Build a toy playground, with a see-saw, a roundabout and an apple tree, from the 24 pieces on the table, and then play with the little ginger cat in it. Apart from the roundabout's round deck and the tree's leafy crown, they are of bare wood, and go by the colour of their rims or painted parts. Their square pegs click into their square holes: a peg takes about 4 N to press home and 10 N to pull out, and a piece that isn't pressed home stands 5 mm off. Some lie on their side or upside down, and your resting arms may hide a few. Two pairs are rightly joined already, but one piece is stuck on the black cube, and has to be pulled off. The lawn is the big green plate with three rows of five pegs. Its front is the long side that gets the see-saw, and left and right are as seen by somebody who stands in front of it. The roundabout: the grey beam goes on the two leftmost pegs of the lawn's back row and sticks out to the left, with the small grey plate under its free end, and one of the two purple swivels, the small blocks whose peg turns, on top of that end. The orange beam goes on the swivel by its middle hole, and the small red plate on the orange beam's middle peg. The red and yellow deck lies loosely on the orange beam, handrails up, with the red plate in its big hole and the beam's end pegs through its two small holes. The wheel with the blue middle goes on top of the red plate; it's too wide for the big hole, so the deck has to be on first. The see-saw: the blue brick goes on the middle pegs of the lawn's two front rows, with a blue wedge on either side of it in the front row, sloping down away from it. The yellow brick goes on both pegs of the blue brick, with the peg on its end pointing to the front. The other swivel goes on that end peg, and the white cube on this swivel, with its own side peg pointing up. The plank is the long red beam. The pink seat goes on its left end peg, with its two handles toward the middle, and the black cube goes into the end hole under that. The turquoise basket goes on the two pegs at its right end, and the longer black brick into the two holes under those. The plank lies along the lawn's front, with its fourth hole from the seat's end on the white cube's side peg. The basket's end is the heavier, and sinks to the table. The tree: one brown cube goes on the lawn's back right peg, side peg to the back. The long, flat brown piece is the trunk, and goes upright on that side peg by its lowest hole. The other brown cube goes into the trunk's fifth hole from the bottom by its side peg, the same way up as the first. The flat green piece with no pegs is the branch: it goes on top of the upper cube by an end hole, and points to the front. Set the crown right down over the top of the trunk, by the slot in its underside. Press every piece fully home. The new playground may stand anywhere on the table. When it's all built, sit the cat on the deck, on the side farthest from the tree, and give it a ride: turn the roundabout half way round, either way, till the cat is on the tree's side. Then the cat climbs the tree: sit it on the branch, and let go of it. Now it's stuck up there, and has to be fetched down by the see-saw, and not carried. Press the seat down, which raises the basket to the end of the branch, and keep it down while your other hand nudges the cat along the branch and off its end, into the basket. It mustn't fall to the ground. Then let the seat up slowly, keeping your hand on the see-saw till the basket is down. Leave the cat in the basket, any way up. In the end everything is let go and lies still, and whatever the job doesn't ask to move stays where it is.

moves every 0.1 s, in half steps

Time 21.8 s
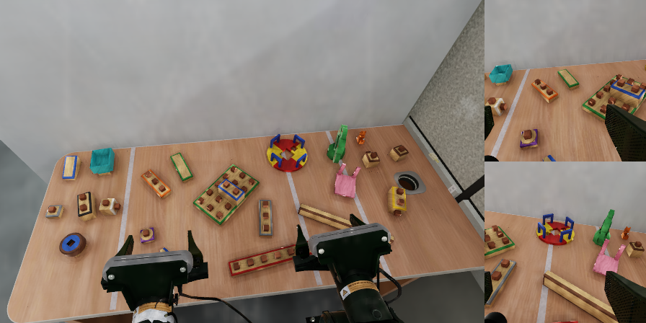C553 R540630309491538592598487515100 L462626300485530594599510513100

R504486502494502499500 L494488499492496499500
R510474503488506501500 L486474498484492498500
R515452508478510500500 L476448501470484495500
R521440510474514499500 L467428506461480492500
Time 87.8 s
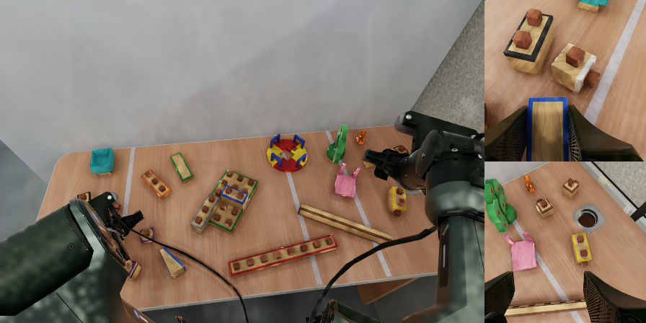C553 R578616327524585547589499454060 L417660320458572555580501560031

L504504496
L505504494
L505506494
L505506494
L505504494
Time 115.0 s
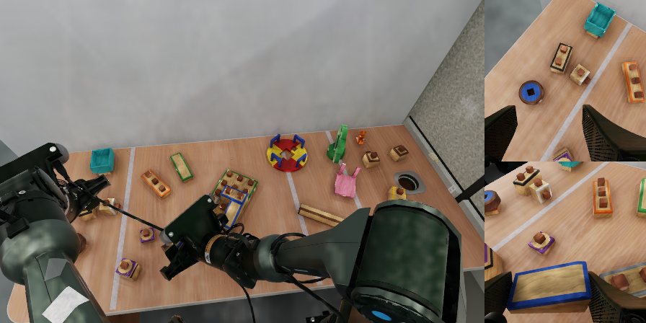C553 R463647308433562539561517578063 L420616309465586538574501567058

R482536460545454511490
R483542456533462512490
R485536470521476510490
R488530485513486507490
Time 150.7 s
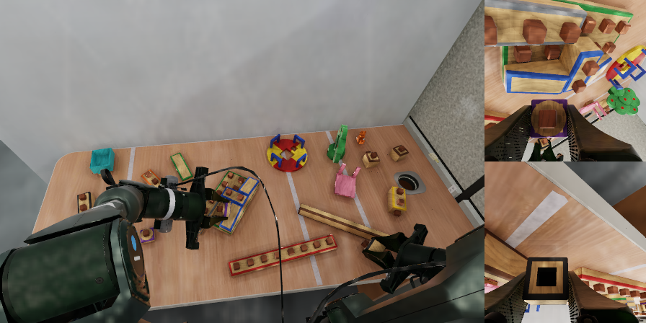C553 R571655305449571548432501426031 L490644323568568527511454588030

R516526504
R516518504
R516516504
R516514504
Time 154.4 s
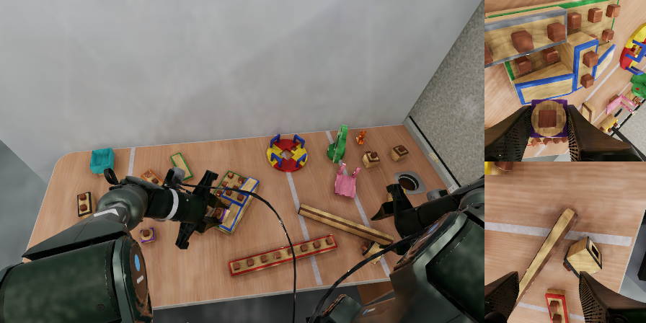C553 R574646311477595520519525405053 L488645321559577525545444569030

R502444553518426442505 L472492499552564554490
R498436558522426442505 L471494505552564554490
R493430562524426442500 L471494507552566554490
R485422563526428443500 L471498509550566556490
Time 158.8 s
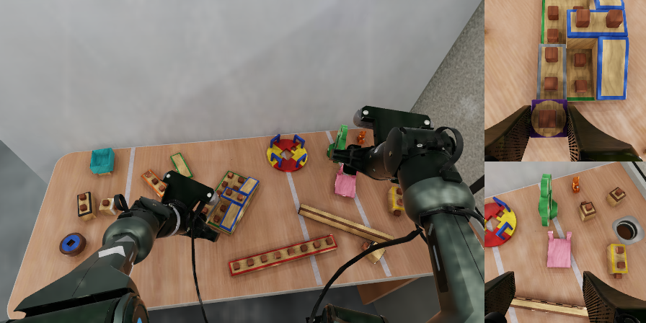C553 R562616334513585552597499476059 L474651321522587543589500454030

L501508494
L501506494
L502504496
L502502496
L502502496
L502502496
hold
L500508496
L501516494
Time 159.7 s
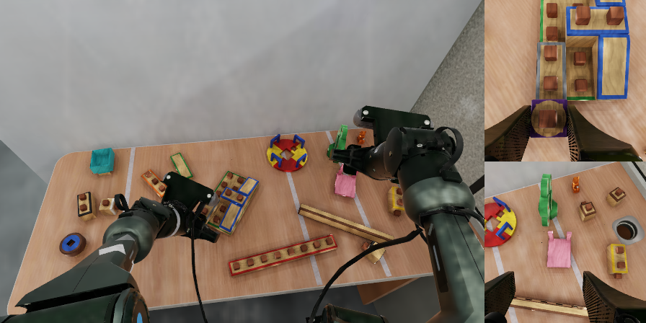C553 R562616334513585552597499476059 L474652320522588542589500454030

L501522492
L503526490
L503522488
L503516488
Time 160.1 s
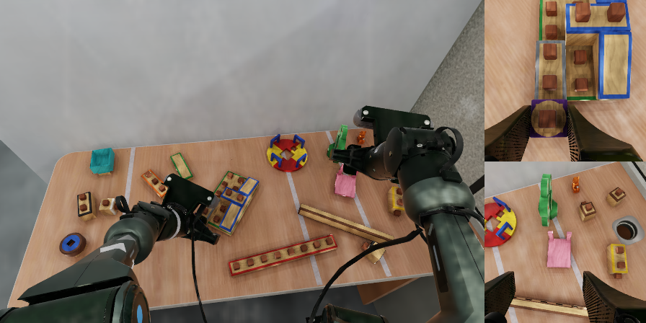C553 R562616334513585552597499476059 L474653321523587544588500453031

L501516490
L501516492494498497490
L500506496496496498490
L500494498500496498490
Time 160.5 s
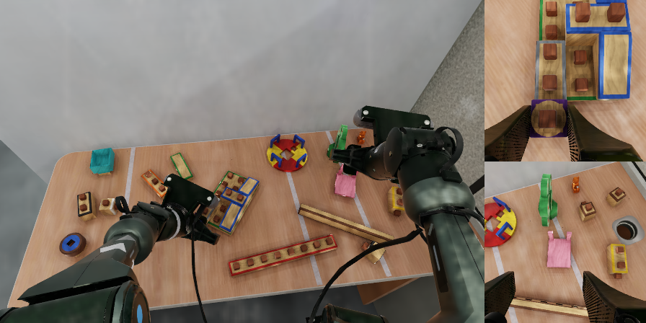C553 R562616334513585552597499476059 L474653321523587544588500453031

L500496498
hold
hold
hold
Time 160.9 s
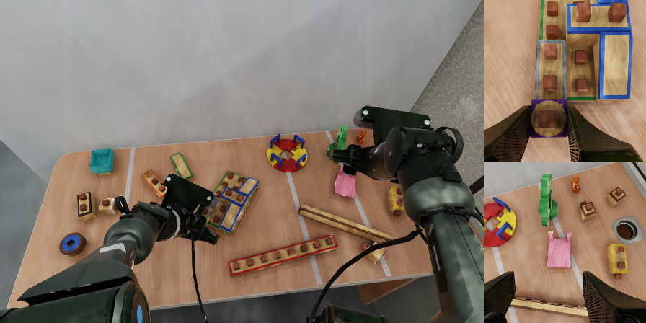C553 R562616334513585552597499476059 L474653320523587544589500454031

L500498498500498500520
L500498498500498500520
L500498498500498500517
hold
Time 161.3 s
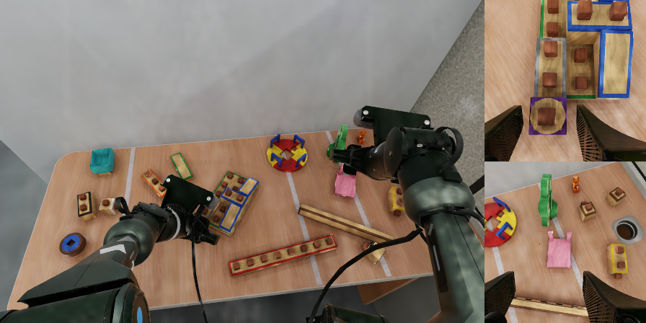C553 R562616334513585552597499476059 L474654320522587543589499455047

L500498502
hold
hold
L498486496
L495476489
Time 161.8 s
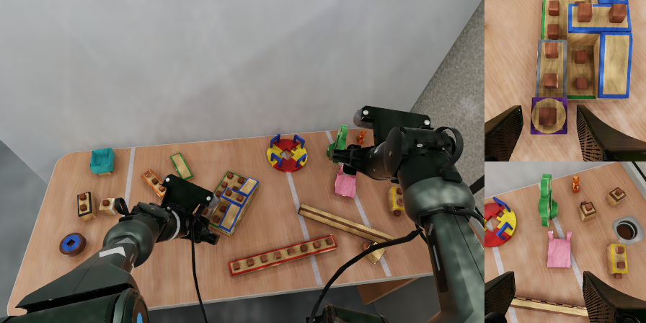C553 R562616334513585552597499476059 L473652320522587544589500455048

L485462494492492495500
L478452502487482491500
L466456531475460485505
L458468552468442484505
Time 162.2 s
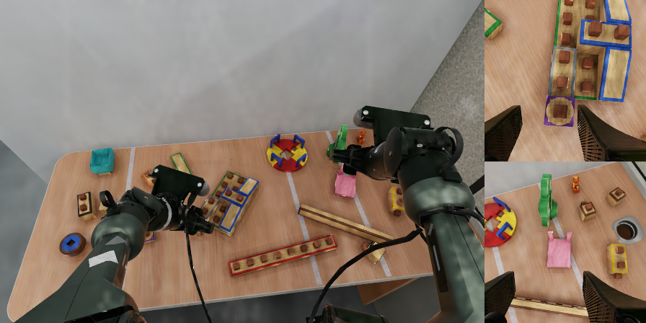C553 R562616334513585552597499476059 L470646322521589540594492467050

L447482565465430488500
L440490566465424492500
L437494564470422499500
L435496563474420503500
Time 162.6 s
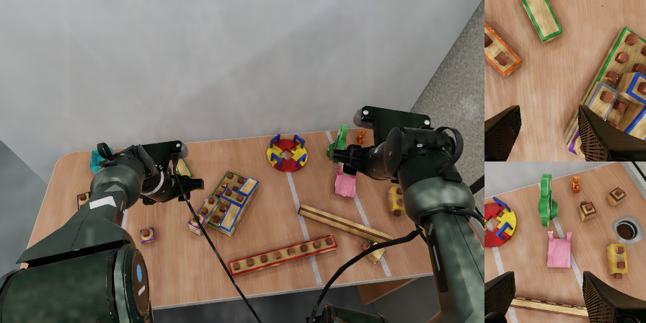C553 R562616334513585552597499476059 L460643333510595529599487510051

L431500565479418508500
L429502565483418510500
L433510559489424511500
L438516554493430511500
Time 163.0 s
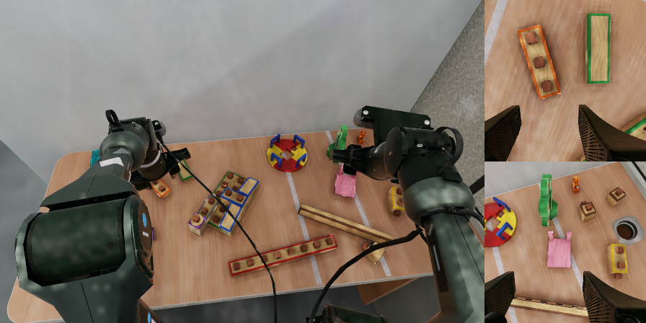C553 R562616334513585552597499476059 L449644343492597521585495553051

L451530545497444512500
L459542540499458510500
L473544527499476506500
L481540524502488504500
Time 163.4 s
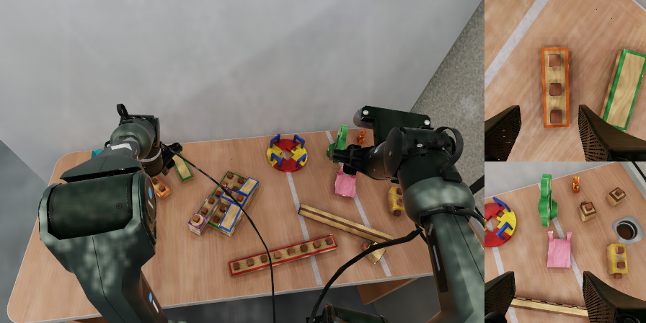C553 R562616334513585552597499476059 L443651348484597516571501570051

L488526519
L490518515
L493510513
L495506510
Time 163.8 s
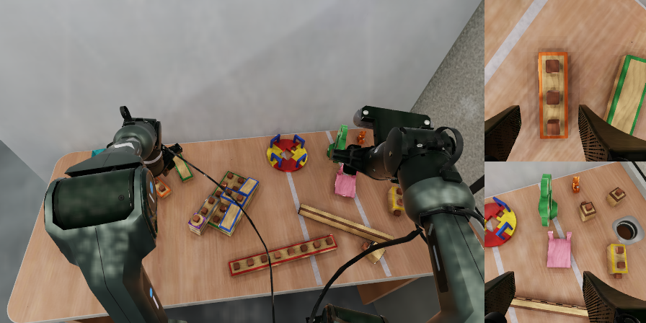C553 R562616334513585552597499476059 L443653349483597516570501571051

L495504508
L495502508
L495502508
L495502508
L495502508
L495500506
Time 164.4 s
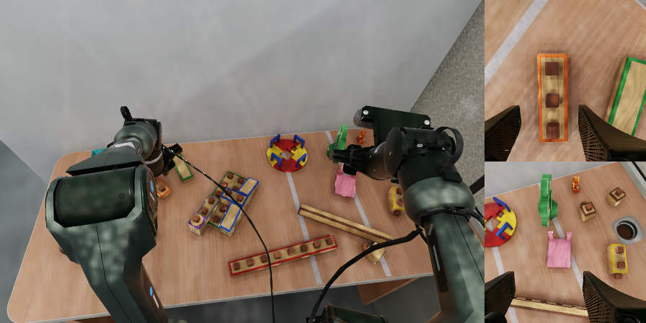C553 R562616334513585552597499476059 L442654349482597516570501571051

L498500504
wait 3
L498508502
L496516504
L495528508
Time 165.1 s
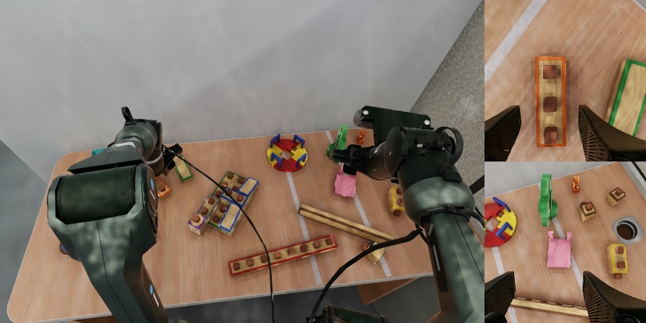C553 R562616334513585552597499476059 L442655350482597517571501571051

L493536507
L491534505
L494532503
L496522502
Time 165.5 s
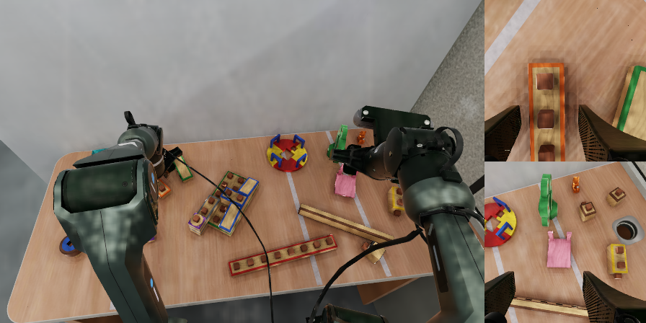C553 R562616334513585552597499476059 L441660352482597517571500571051

L496518498
L498510496498500500460
L499506494500498500460
L499504494500498500462
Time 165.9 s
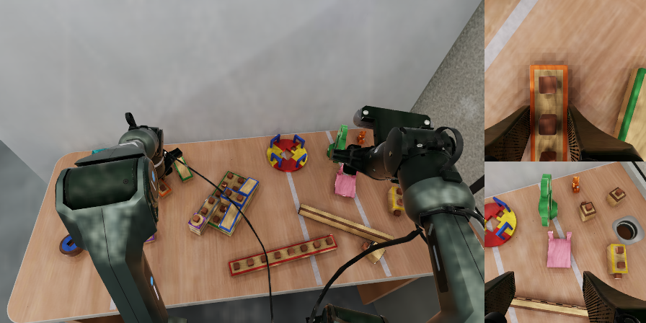C553 R562616334513585552597499476059 L441661352482597518570500571031

L499504494498500500470
L501506494498500500470
L501504494498500500470
L501504494
L501504494
L501504494
L501504494
L500504496
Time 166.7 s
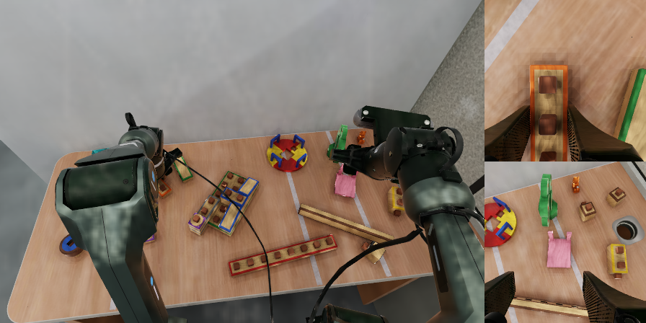C553 R562616334513585552597499476059 L441661352482597518570500571031

L500504496
L500504496
L500504496
L500504496
L500504496
L500504496
L500502496
L500502496
L500502496
L500486498
L500470498
L511448489498514500490
L524428483498528500490
L546420469500556498490
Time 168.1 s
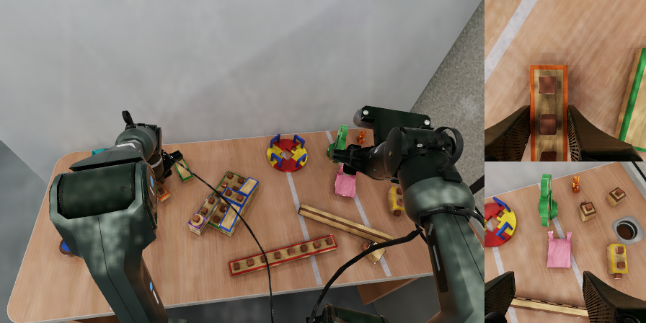C553 R562616334513585552597499476059 L442657347483598514576504565031

L563422459502576496490
L576432446502588496490
L583438443502594496490
L583444441506594499490
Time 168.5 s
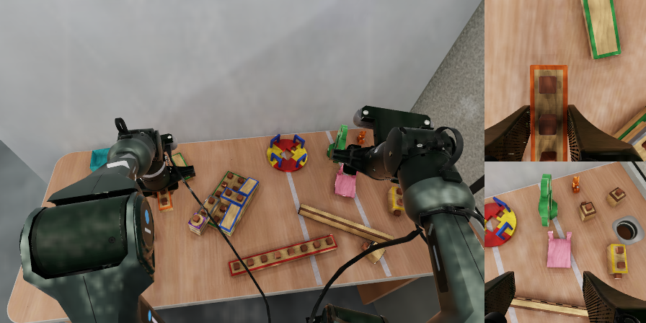C553 R562616334513585552597499476059 L451649337493599515595502530031

L581448438508596497490
L575456444512588497490
L568462451514580498490
L562472463516566498490
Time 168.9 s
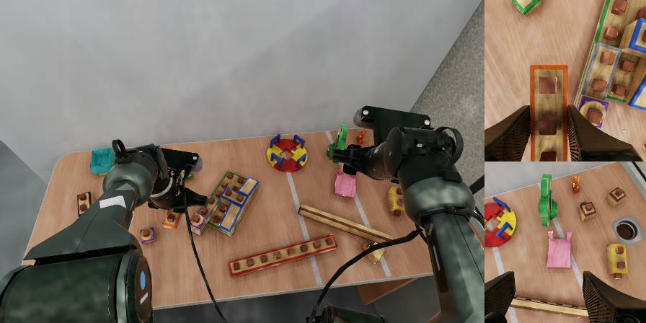C553 R562616334513585552597499476059 L464645324505598517597499476031

L557480472514556498490
L547492489512536497490
L540500504512520497490
L529498515514508498490
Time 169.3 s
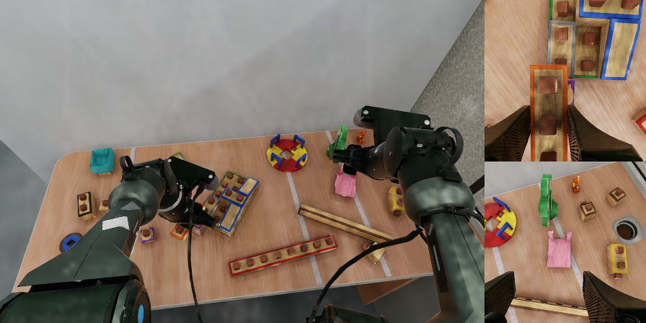C553 R562616334513585552597499476059 L470646318510598517590498457031

L522492522514504498490
L514490518510502499490
L512490515508500499490
L509490513506500499490
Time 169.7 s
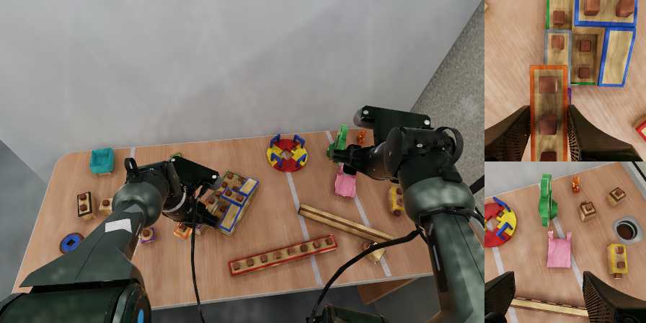C553 R562616334513585552597499476059 L472647319510598520590499457031

L507490513506500499490
L507490511506500499490
L507490513506500499490
L507490511
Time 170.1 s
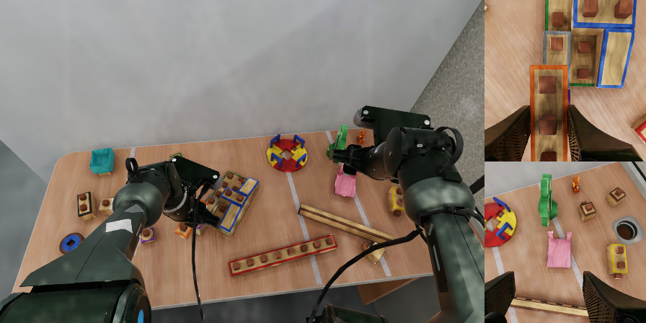C553 R562616334513585552597499476059 L472647319510597520590500456031

L503490510
L503492510
L501492508
L501492508
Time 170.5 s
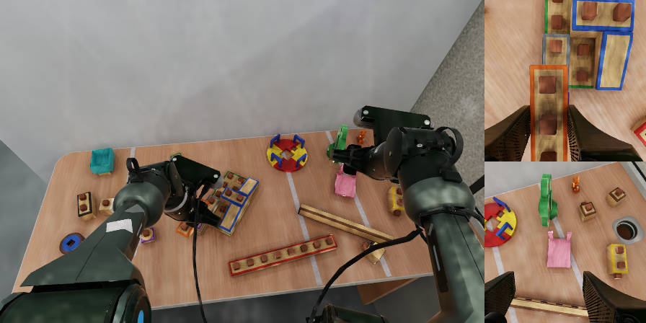C553 R562616334513585552597499476059 L473646320510597521590500457031

L499492506
L500494504
L500496504
hold
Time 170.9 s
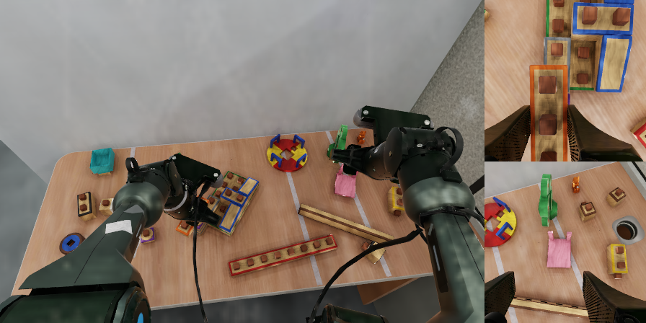C553 R562616334513585552597499476059 L473646321511597522590500457031

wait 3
L504502498
L506502499500502500490
L506502499
L504504498
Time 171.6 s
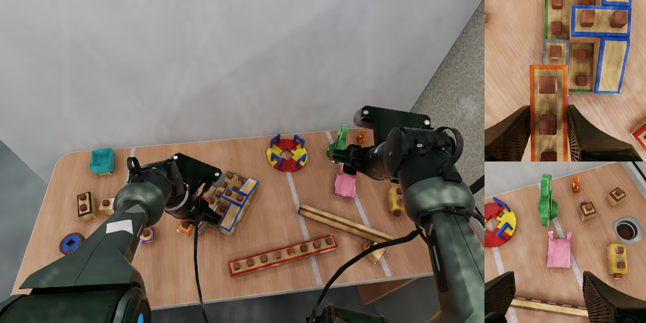C553 R562616334513585552597499476059 L473645321511597522590500456031

L504504498
L502504498
L502506496
L500506496
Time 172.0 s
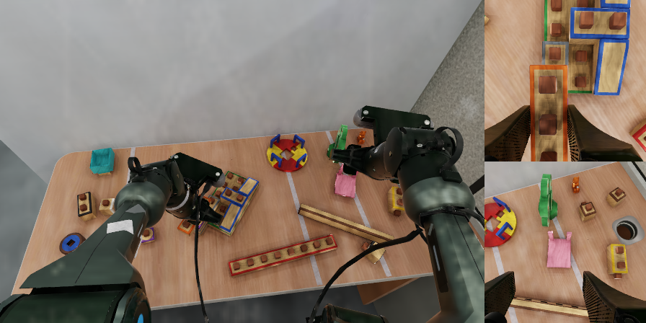C553 R562616334513585552597499476059 L474645321511597523590500456031

L500504496
L500506496
L500504496
L500504496
L500504498
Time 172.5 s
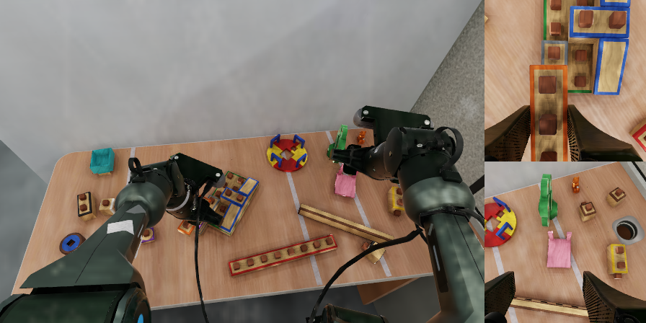C553 R562616334513585552597499476059 L474646321511597523590500456031

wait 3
L500504500
L500508500
L500508500
L500506498
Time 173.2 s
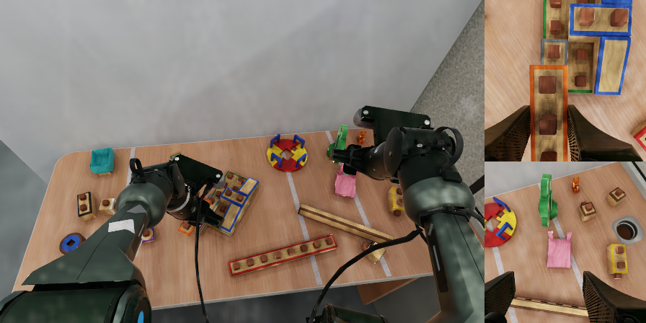C553 R562616334513585552597499476059 L474647321511597522590500456031

L500506498
L500506498
L500508496496502500490
L499510494
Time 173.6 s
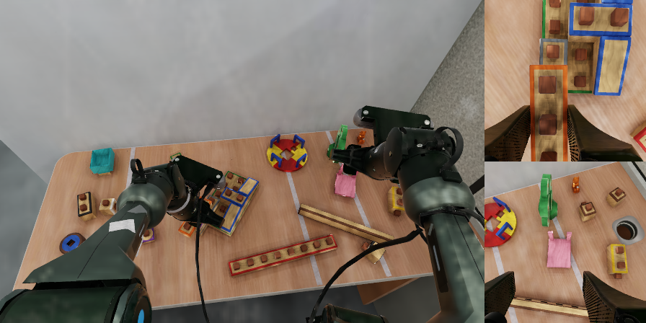C553 R562616334513585552597499476059 L474647321511597522590500456031

L499508494
L499506494
L500504496
L498504496
L498504496
L498502496
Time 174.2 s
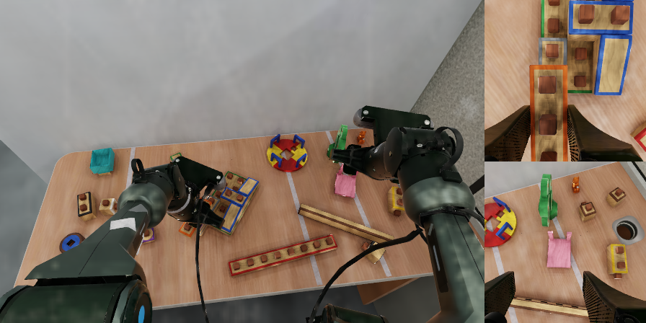C553 R562616334513585552597499476059 L474648321511597522590500456031

L500502496
L500502496
L500502496
L500502496
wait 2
L500508496498500500490
L499514494496500502490
L499520492
L499524490494498501490
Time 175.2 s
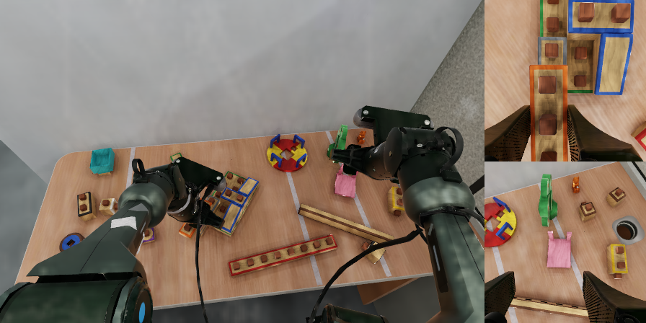C553 R562616334513585552597499476059 L474649320511597521590500456031

L499522488
L499518488
L499514492
L499514494
L498504498498500502490
L498494502502500500490
L498494502
L498496502
L500496502
L500496502
L500496502
L500496502
L500496502
L500496502
L500496502
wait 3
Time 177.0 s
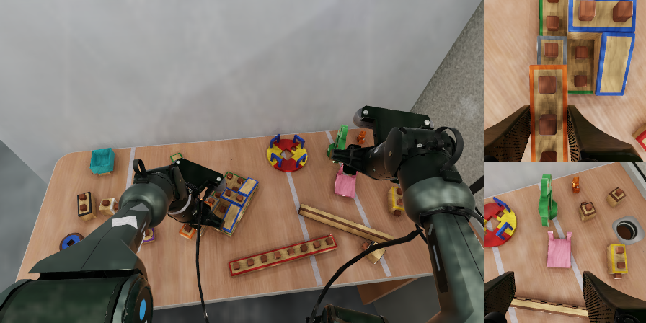C553 R562616334513585552597499476059 L474649320511597521590499456031

hold
hold
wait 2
R493504509496494500500 L498500502502500500520
R488506519494486499500 L498500502502498500520
